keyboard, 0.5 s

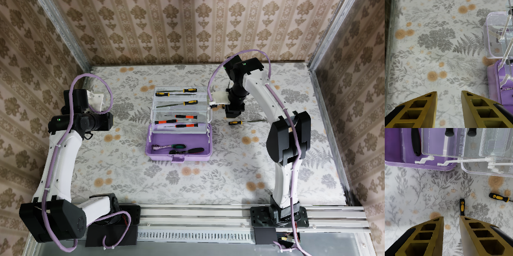R 102 792 506, -20 98 -1, -7 0 100, 17. L -357 744 457, 2 82 57, 100 1 -4, 25. Camera 954, -4 87 49, 100 5 0

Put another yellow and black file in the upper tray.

R> d26 f40 w13 k1 l1 x1
